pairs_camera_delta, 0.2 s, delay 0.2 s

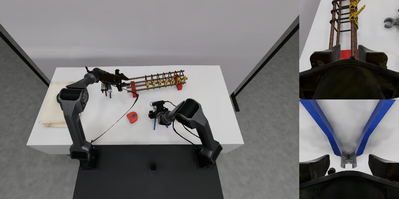R 55 84 1078, -13 -12 98, -98 14 -11, 75. L -147 -113 1025, 64 8 76, 20 94 -27, 35. Camera 1003, 1 -51 -86

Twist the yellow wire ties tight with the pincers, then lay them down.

R: position x=+8 y=-27 z=-49 rotation rx=+0.3 ry=-0.1 rz=+1.8 grip=+1 | L: position x=+1 y=-4 z=-6 rotation rx=+0.9 ry=+0.2 rz=+0.5 grip=+2
